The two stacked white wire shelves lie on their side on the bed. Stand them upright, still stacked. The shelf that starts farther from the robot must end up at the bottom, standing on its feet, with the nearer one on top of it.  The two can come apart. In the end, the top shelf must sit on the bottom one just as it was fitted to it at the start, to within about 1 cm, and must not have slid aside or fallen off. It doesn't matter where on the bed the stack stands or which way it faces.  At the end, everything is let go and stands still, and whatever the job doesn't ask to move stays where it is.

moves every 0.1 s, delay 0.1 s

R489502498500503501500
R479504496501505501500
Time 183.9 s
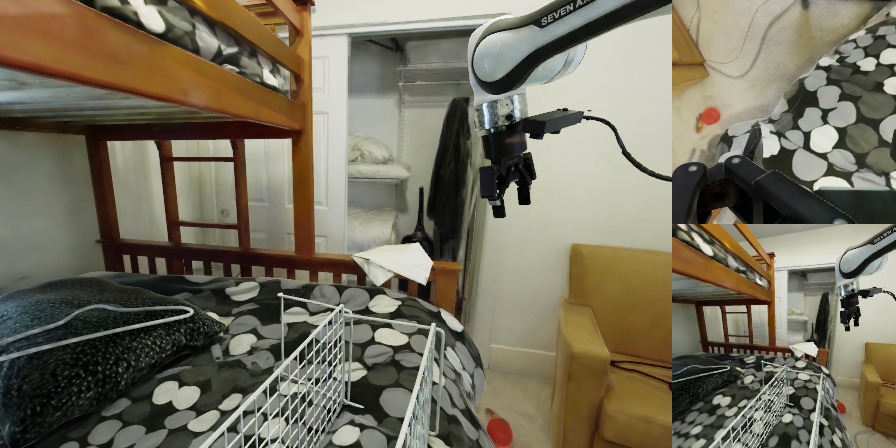C512 R588530410525597496419519445087e622459301

R465506493501508502500
R453508491502511503500
R448509491502512503500
R459506495502510503500
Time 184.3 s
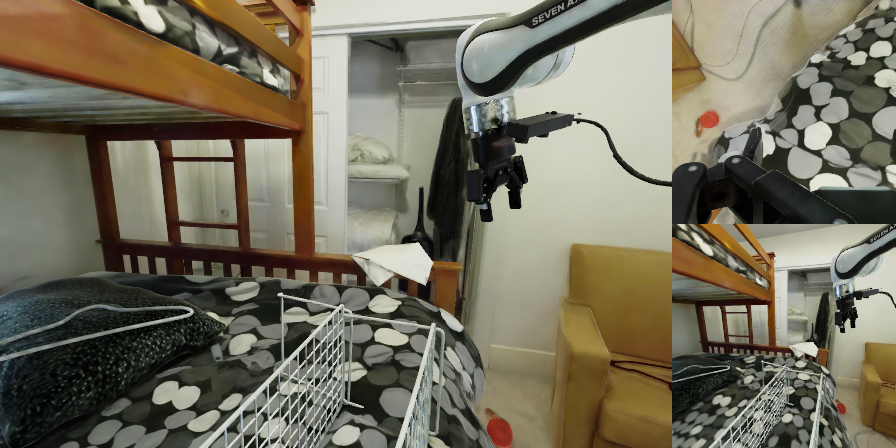C512 R578533406524597496415519451087e620460302

R459505497502510503500
R457505497502511504500
R451506496502513505500
R457505497502511504500
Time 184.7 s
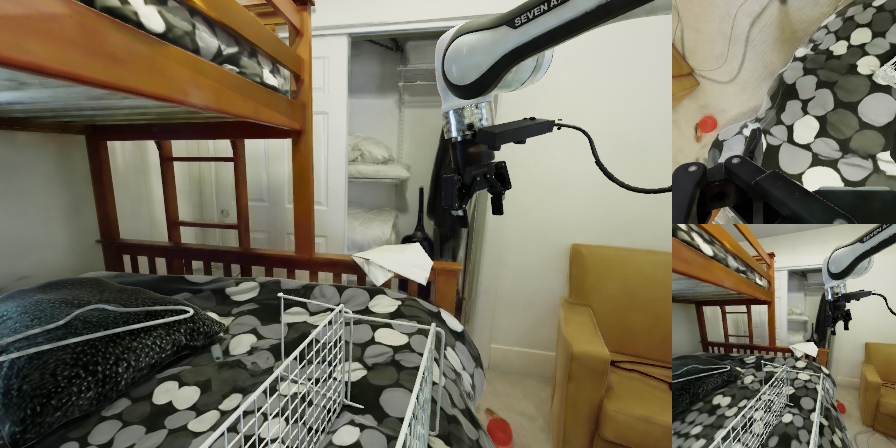C512 R569535404522597495411518458087e618460304

R456505496502511504500
R454506495502512504500
R449507493502513504500
R457505495501511504500
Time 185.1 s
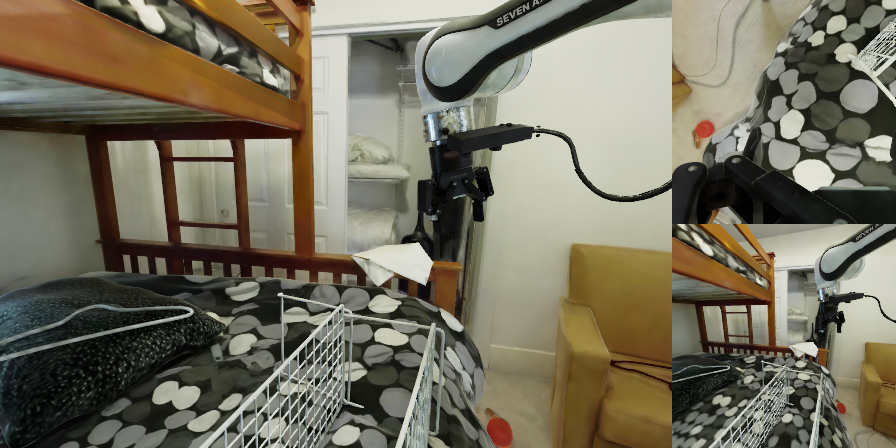C512 R556537401519598495406517470087e615460307

R456506494501511504500
R454506494501511504500
R450507492502513504500
R457506493501510504500
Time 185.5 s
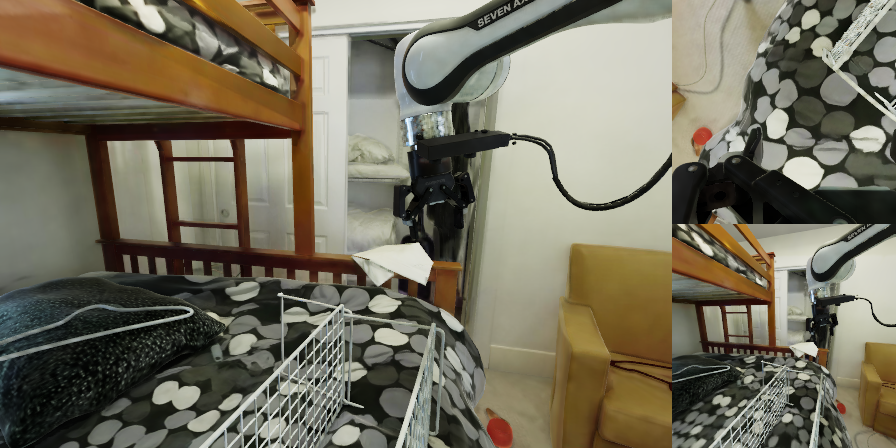C512 R545540398517598495403515479087e612460309

R456507492501511504500
R455507491501512504500
R450508490501513504500
R457507491501511504500
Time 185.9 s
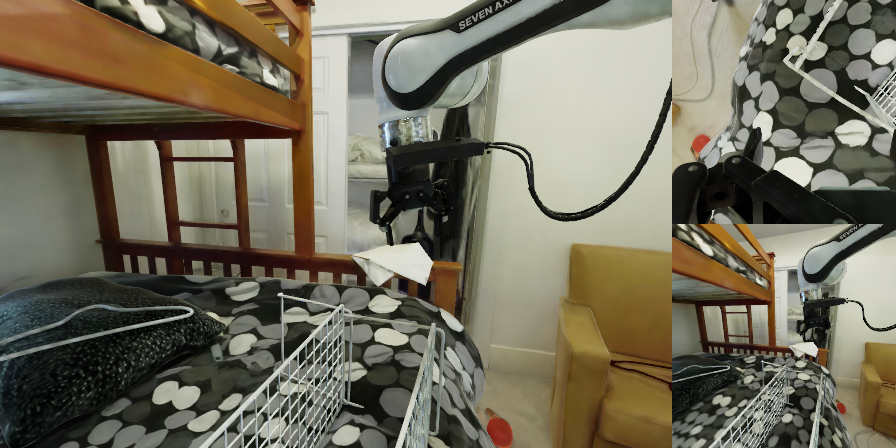C512 R535542395515599495402514487087e609461312

R456508490501511504500
R455508489501512504500
R451509486501513505500
R458507488501510504500
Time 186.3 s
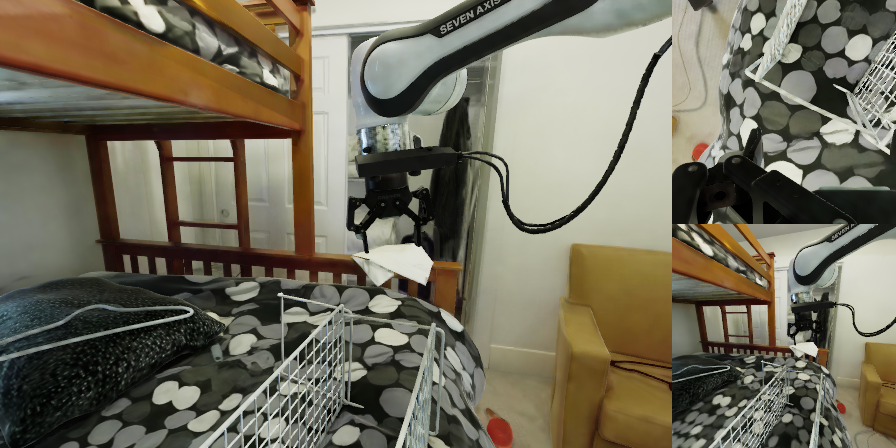C512 R524545391512599496401512498087e606462314

R458508487500511504500
R457509485500512504500
R453511484501513504500
R459509486500511504500
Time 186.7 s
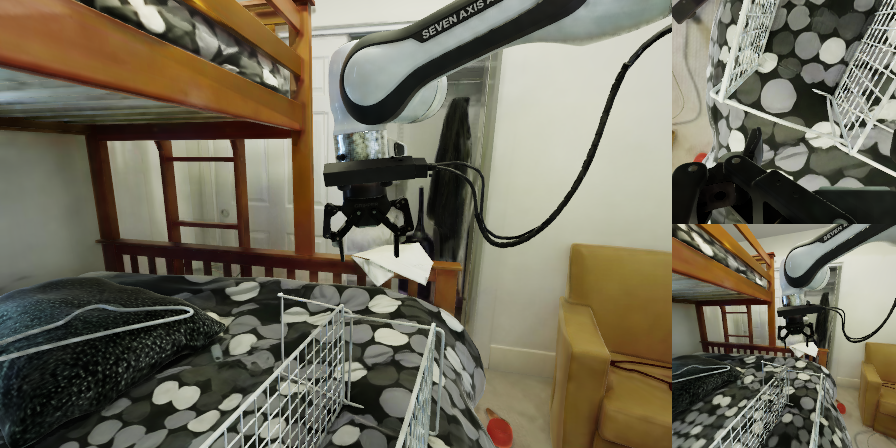C512 R512549386509600497401509509087e602463317

R459510484501511504500
R459511483501511504500
R457512480501512504500
R464510483501510503500
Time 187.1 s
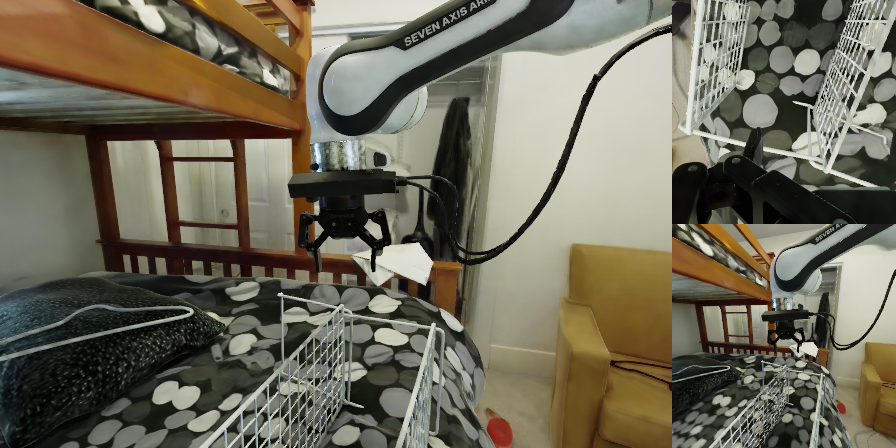C512 R501553380506600497402506519087e598465319

R464512481501511503500
R465513480502511503500
R466513479502511503500
R472510484502509502500
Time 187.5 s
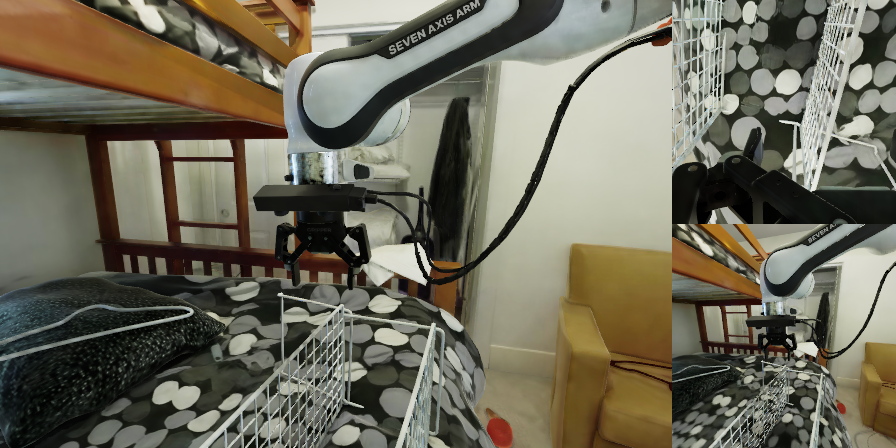C512 R493556374503600497404504527087e595466320

R477509486503508501500
R481507489503507501500
R483507490502507502500
R485506491502506502500
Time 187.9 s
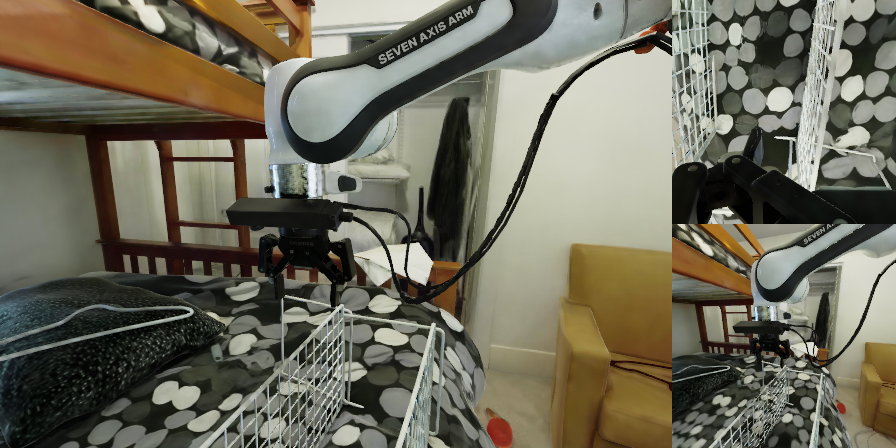C512 R487560367502600498406503534087e593467320

R487505493502505501500
R491504496502504501500
R492503497502503501500
R492503497502503501500
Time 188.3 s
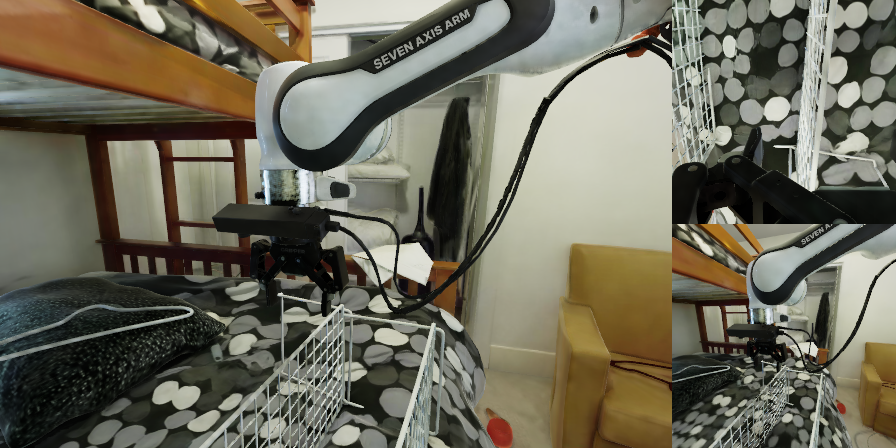C512 R485561365501600498407502538087e592467320

R492504495502503501500
R492504494502504501500
R493504495502503501500
R495503497502502501500
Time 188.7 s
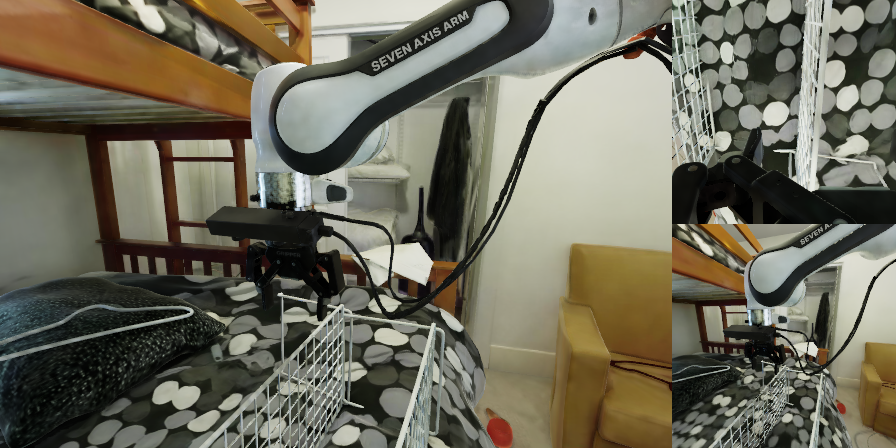C512 R483562363501600498408502540087e591467320

R496502499502502501500
R497502501
R498501501
R498501501
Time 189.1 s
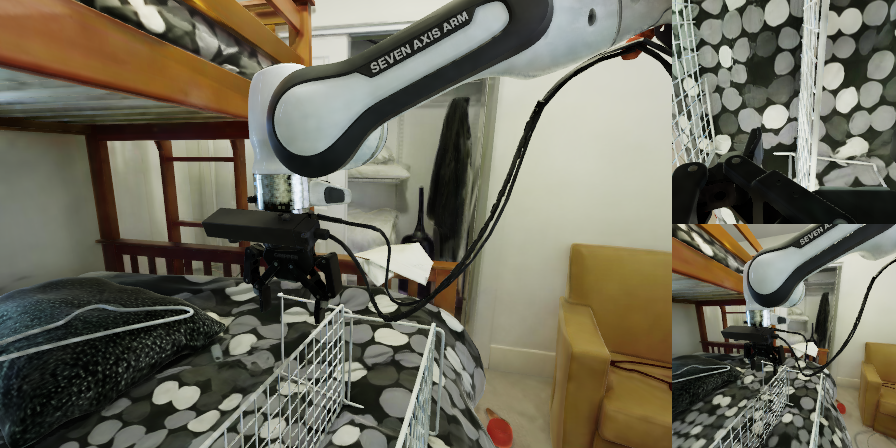C512 R483563363501600498409502540087e591468320

R498501501
hold
hold
hold
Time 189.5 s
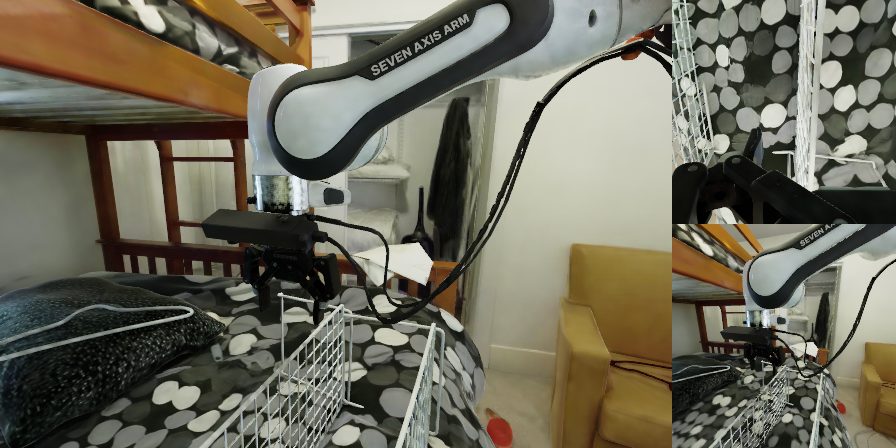C512 R482563363500600499409501541087e591468320

hold
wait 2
R497502492
R493505484500500499500
R488511472
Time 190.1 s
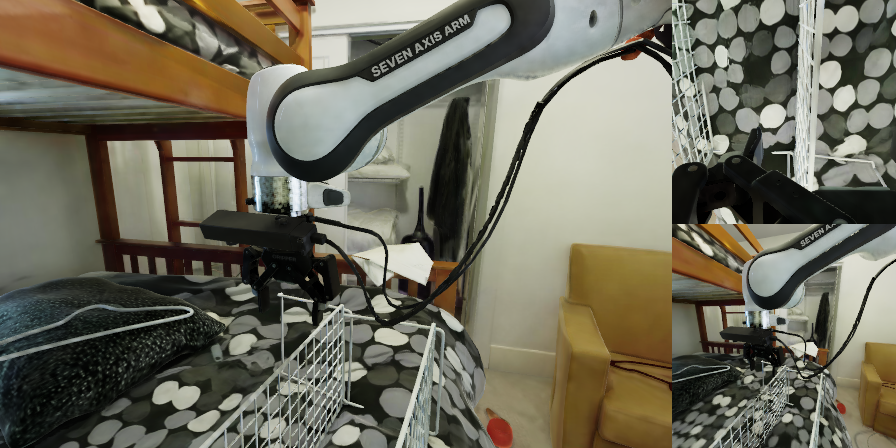C512 R482563362500600500409500542087e590468320

R484517465500499498500
R485519467
R487527472
R488534478
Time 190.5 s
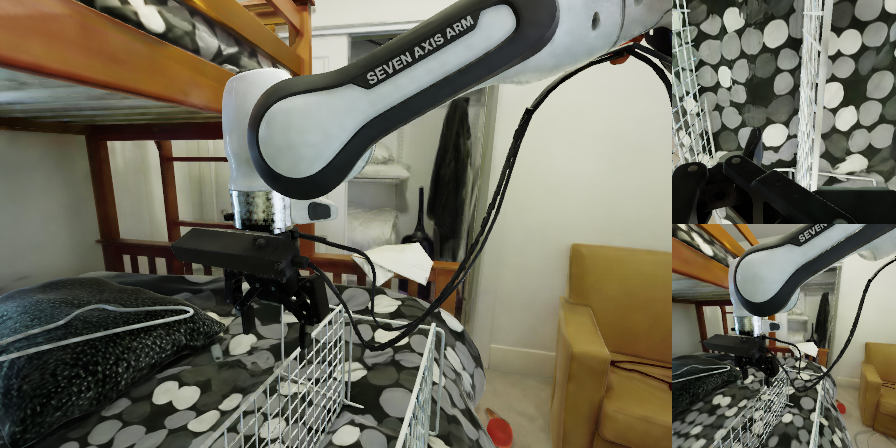C512 R478567352502600500409501541087e588468319

R491534484
R493539489499500499477
R494543492499500499477
R496535496499500500480
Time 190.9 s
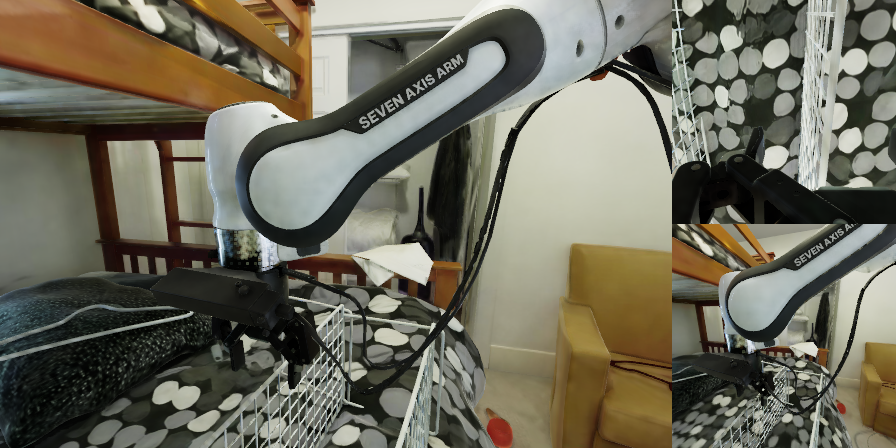C512 R475579346502600500409502540075e584471321

R497534498499501500479
R498531500500501500489
R498527501500501500488
R499524502
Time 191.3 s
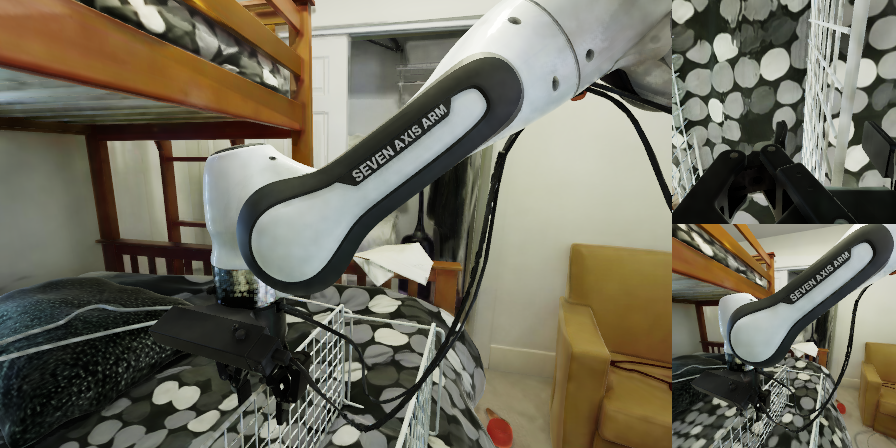C512 R475588345502600499409502541055e581473323

R499516502500500500460
R499508503500500500460
R499503503500500500460
R499500503501500500460
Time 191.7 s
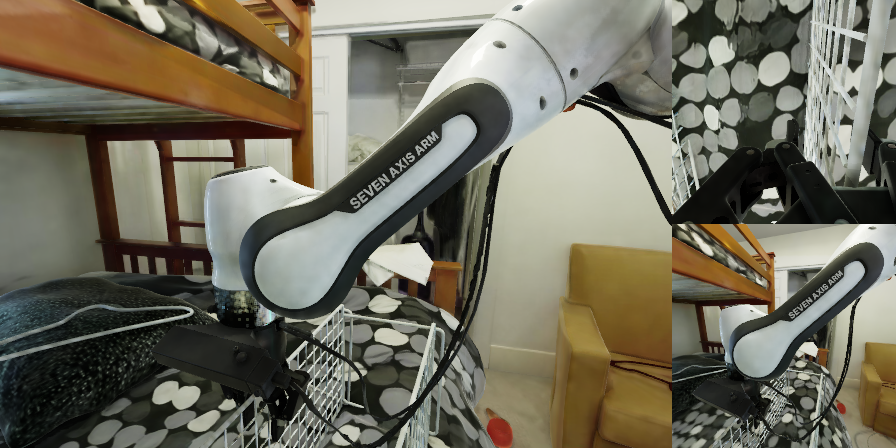C512 R475593345502600499409503541031e579475324

R500500503501500500469
R500500503500500500479
R501500502500500499488
R502500502500500499492
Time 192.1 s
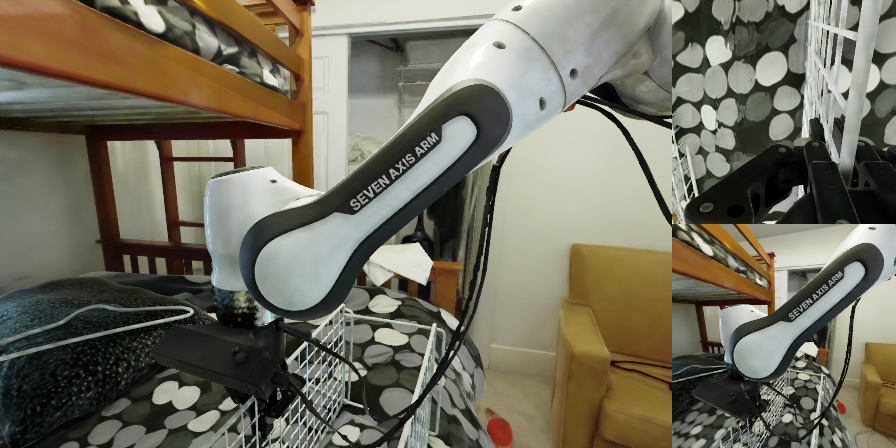C512 R474593345501600499409502541008e579475324

R502500502500500499492
R502500502500500499492
R502500502
R502500502
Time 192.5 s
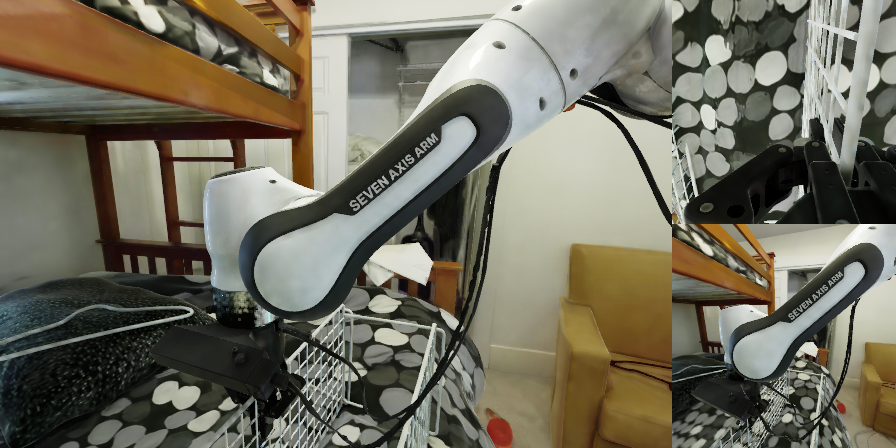C512 R474593345502600499409502541008e579475324

R502500502
R502500502
R502493502
R502486501
R502473501
R501460500
R500447499
R499435497
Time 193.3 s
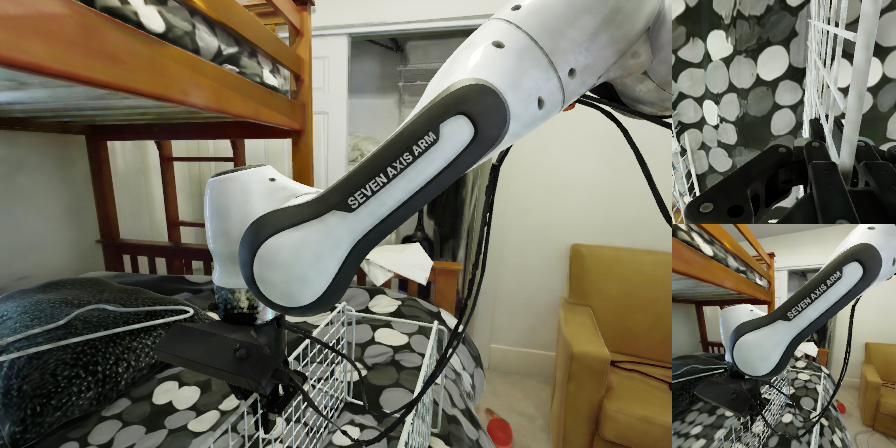C512 R475592347503600500409503541008e579475324

R498433494
R499437491
R500451490
R500463488
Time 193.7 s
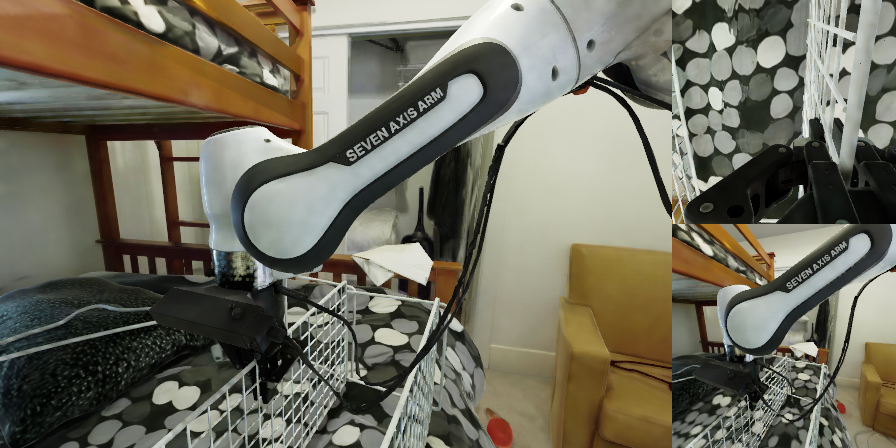C512 R475580349503600501410502542008e582473322

R500472488498498501491
R499475488497498501491
R499476488498498501491
R499476489498498501491
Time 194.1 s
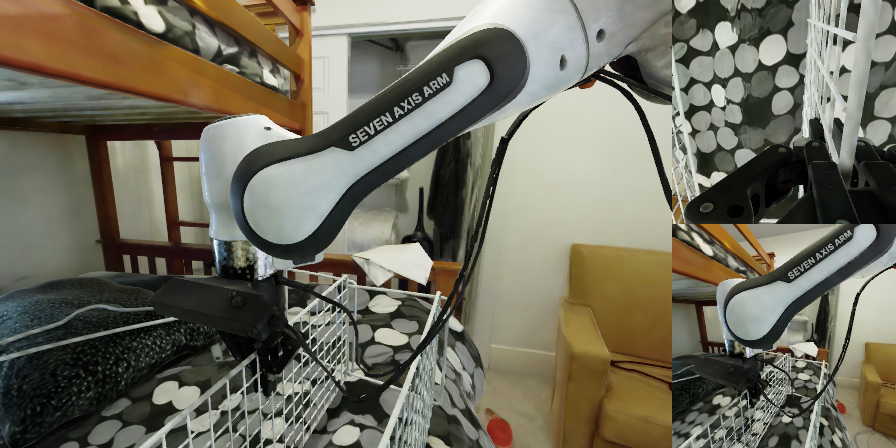C512 R475579348503600501409503542008e583472321

R499477491
R500481494
R501488498
R501497501
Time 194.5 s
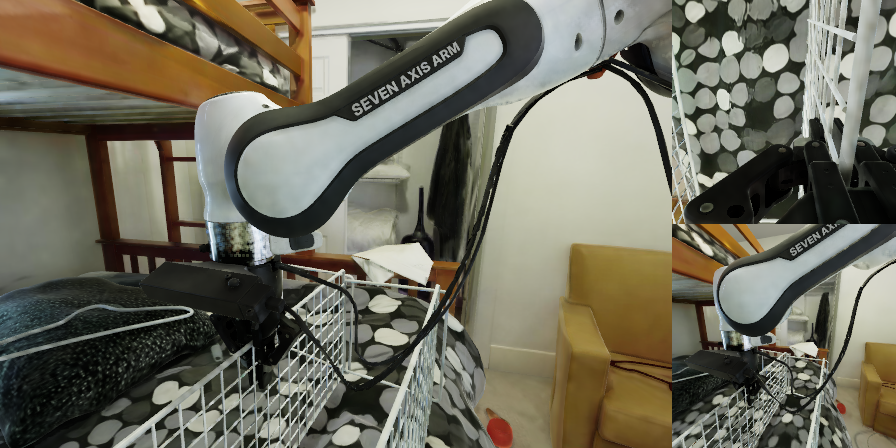C512 R474572345502600499409502541008e584470320

R501503503
R500506503
R499507502
R499506500
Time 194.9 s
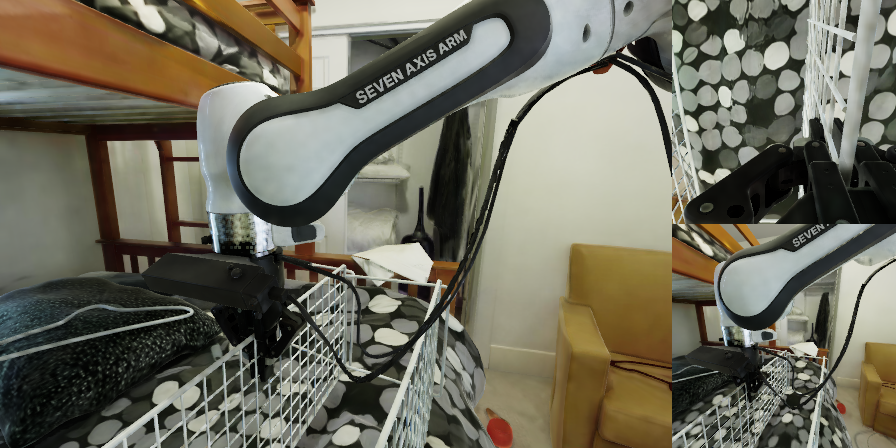C512 R475572346503600500409502541008e585470319

R498505499
R497503499
R497501500
R497500501
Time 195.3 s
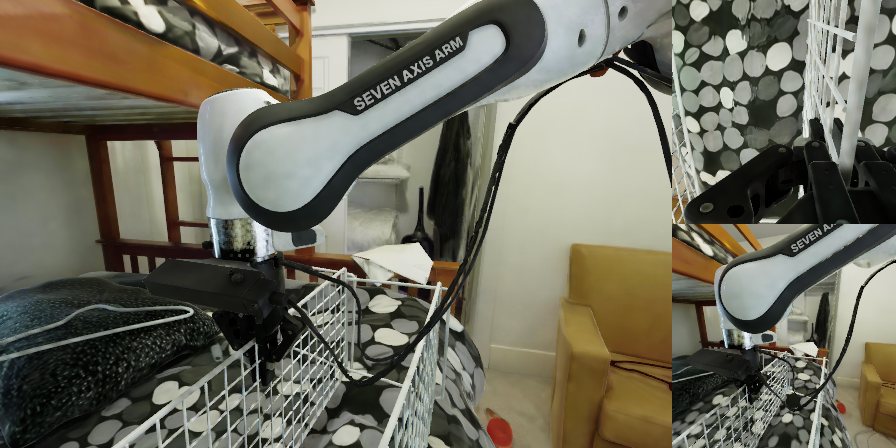C512 R475573345503600499409504541008e585470320

R497499501
R497499502
R498499503500503500491
R500499505499505499491
R503499507498509497491
R506498509497513496491
R509498512496518494491
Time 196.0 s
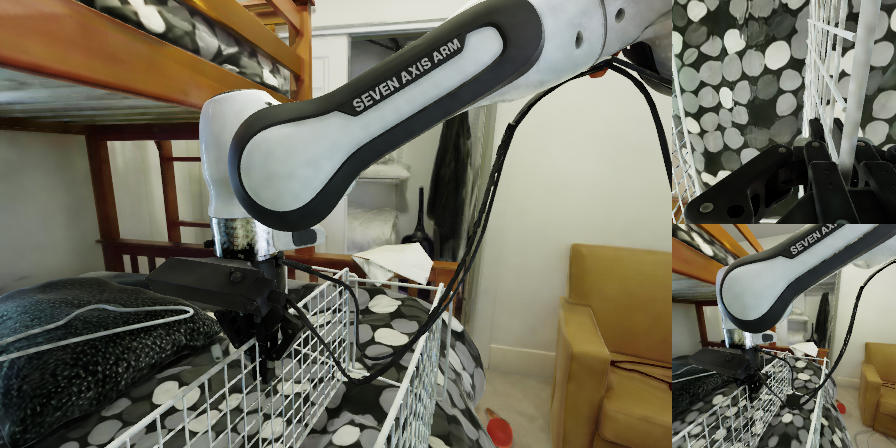C512 R475573347503600498411504545008e584471320

R512498513495522492491
R513498515494524491491
R513498515493525491491
R513497515493526491491
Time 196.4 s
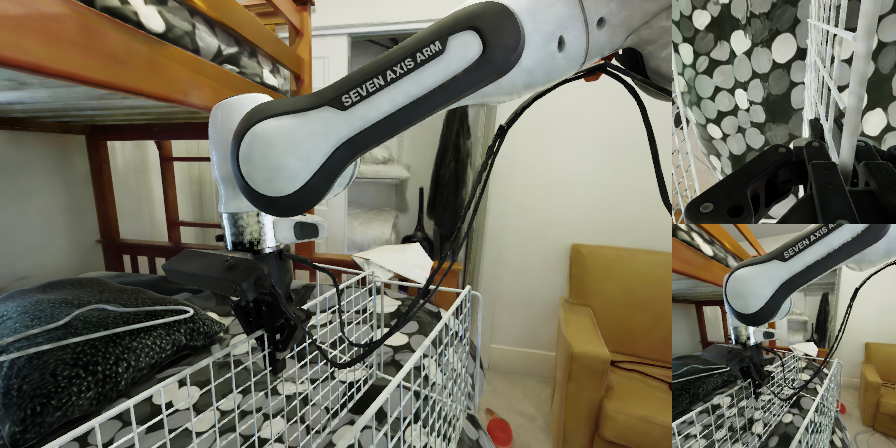C512 R479573351508600494420510560008e584471322

R512497515492526491491
R512495514491527492491
R511494514491527492491
R510491513490527492491
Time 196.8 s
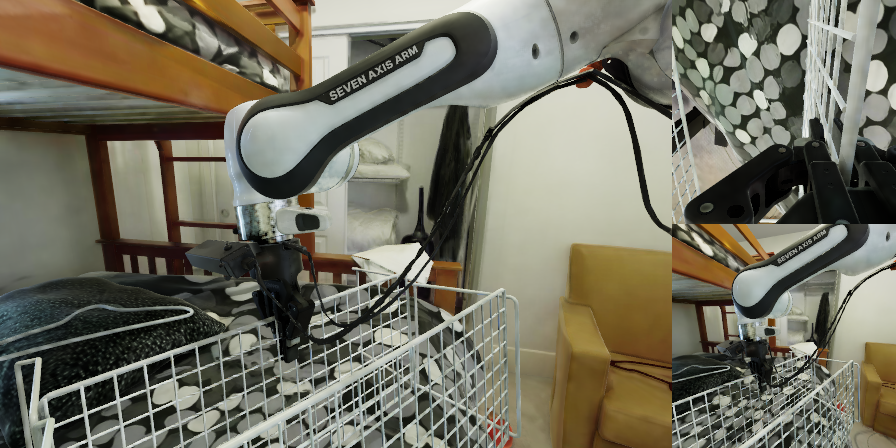C512 R483572358511598484440519578008e583473326

R510490513489526492491
R509488512488526493491
R509488512488526493491
R508488512487526494491
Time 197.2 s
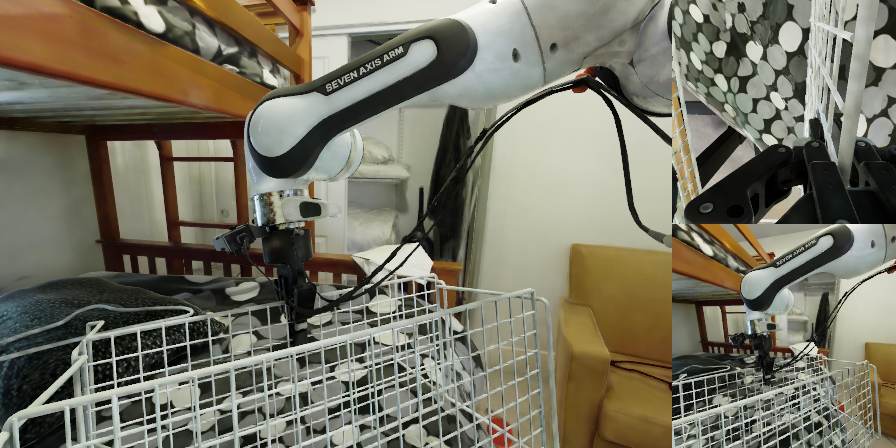C512 R486569363510596474461528588009e582475330

R507488512486526494491
R506488511485526495491
R506488511485526495491
R505488510484525496491
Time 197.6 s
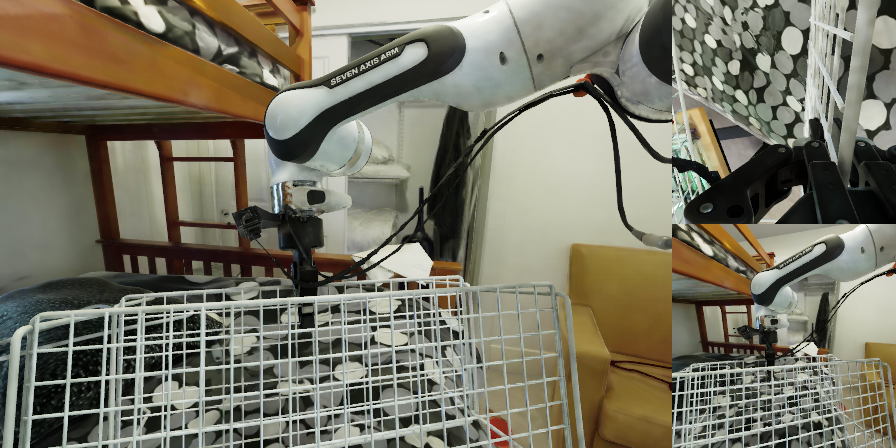C512 R488566369505592462483538591009e583476333

R504488510483525496491
R503488509482525497491
R502488510482525498491
R502488510481524499491
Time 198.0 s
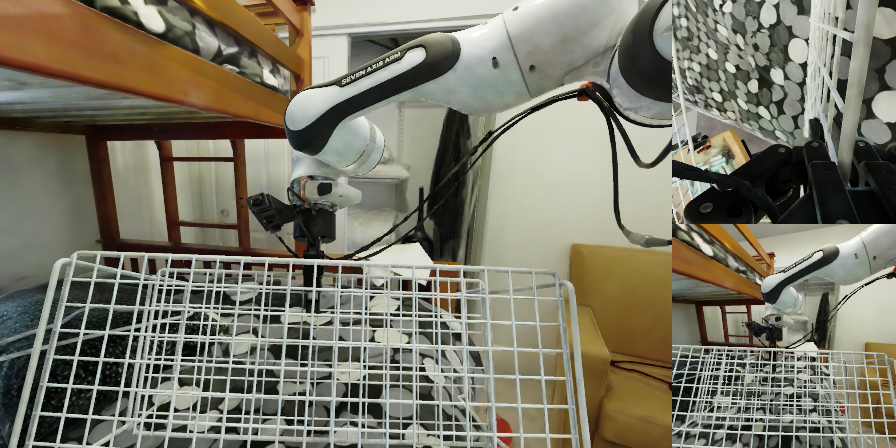C512 R490564374497588452501548588009e585477337

R501488509480524500491
R501488509479523501491
R500489508479523502491
R500490508478523503491
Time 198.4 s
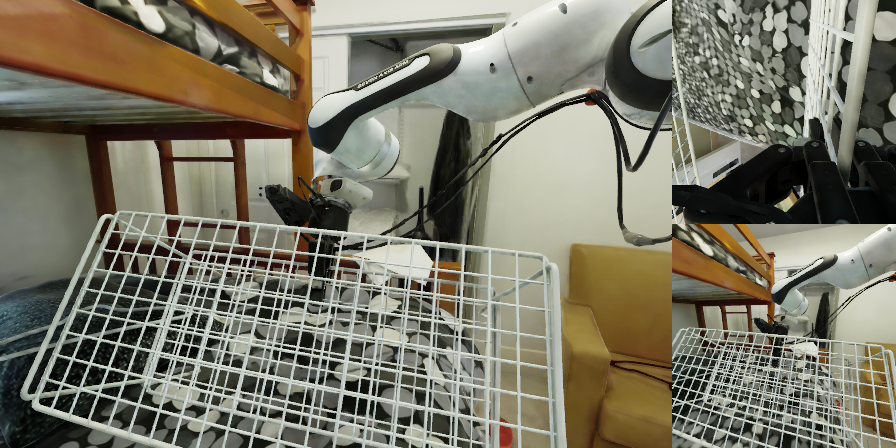C512 R491561380481579442519561577009e587478341

R500492507478523504491
R500494506477522505491
R500495506477522506491
R499497506477521507491
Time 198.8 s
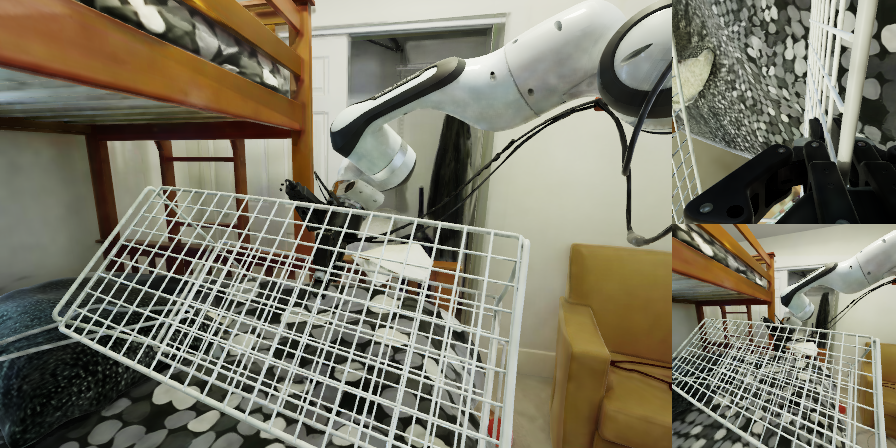C512 R491560384467569436526572564009e590479344

R498498506477521508491
R497501507477520510491
R496503508478520512491
R496506508478519514491
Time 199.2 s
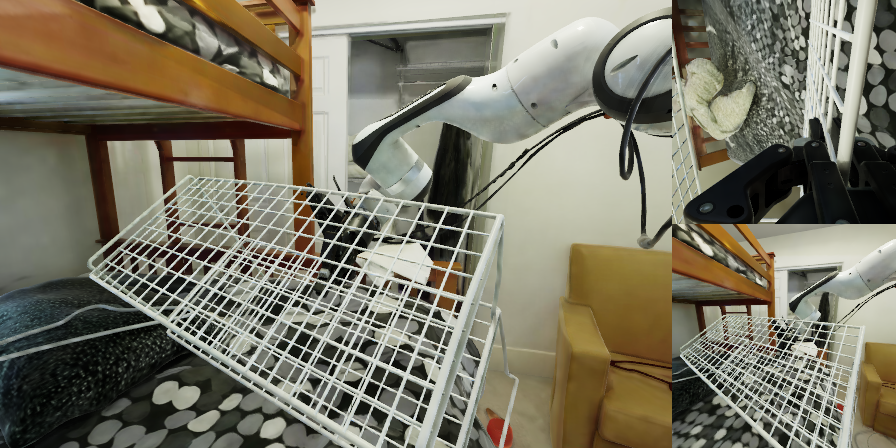C512 R492561388448551432529586543009e593480348

R496508509478518514491
R496512508478516516491
R496515508479515516491
R496521506478514518491
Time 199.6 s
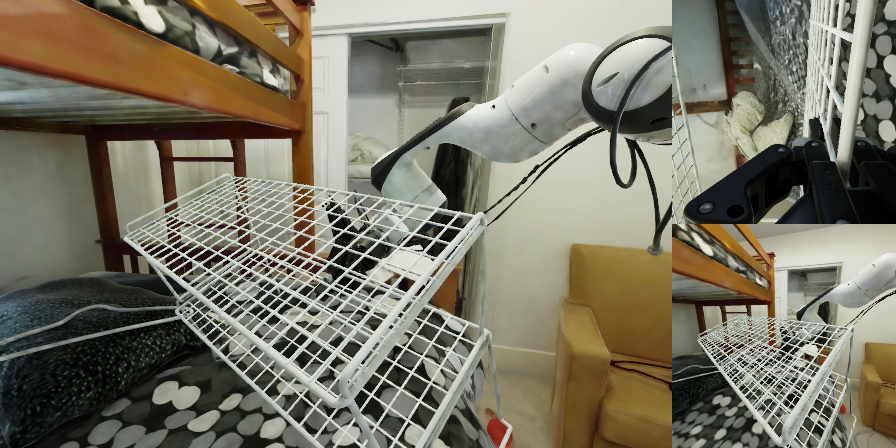C512 R491565392432532434521595525009e595484353

R496526505478513519491
R497530502479510518491
R498529500481507516491
R499521497484504513491
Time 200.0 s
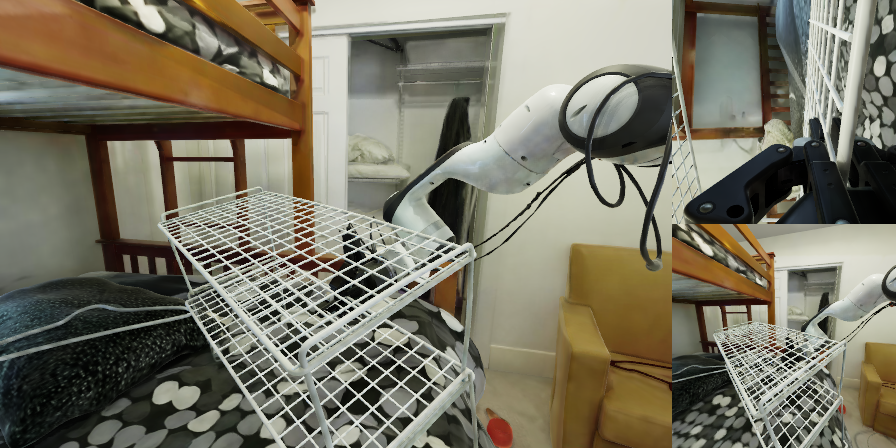C512 R491575395422516439510599513009e595490360

R498513496486502511491
R497506496488500509491
R497501496488499507491
R498500496489499505491
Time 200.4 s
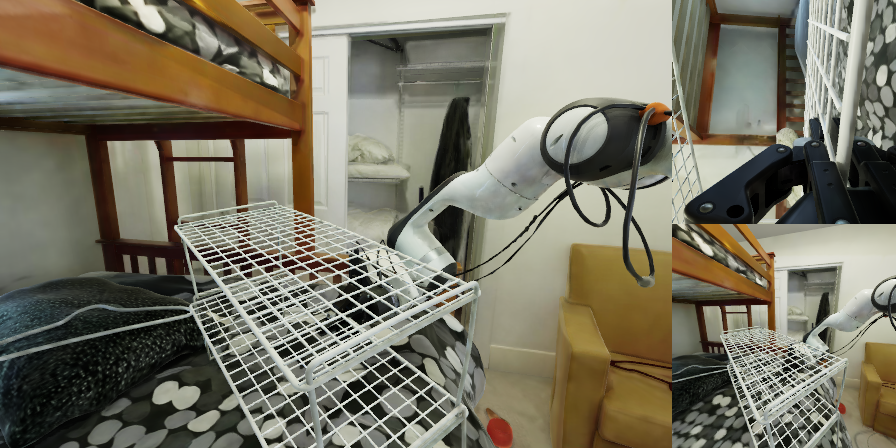C512 R490584396419505441501600507009e595498366

R499501495490499504491
R500503494490499503491
R500505493491499503491
R500508492491499503491
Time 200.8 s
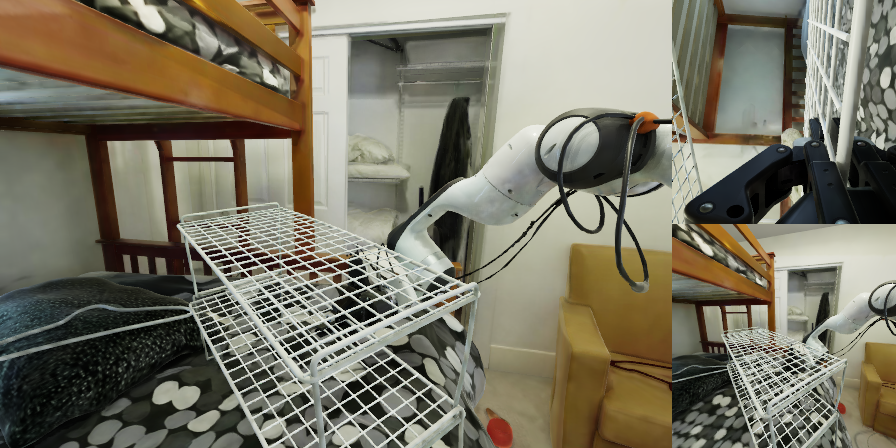C512 R490585396419503441500600505009e595500367

R500510492491499502491
R499510491492500502491
R499509490492500501491
R499509490492499501491
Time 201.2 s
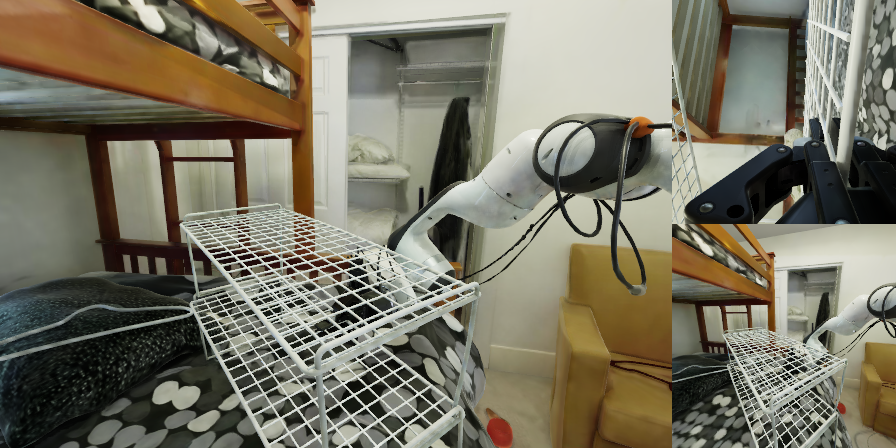C512 R490585397419501441498600504009e595501368

R499508490493499501491
R500508490493499500491
R500508490493499500491
R500508490493499500491
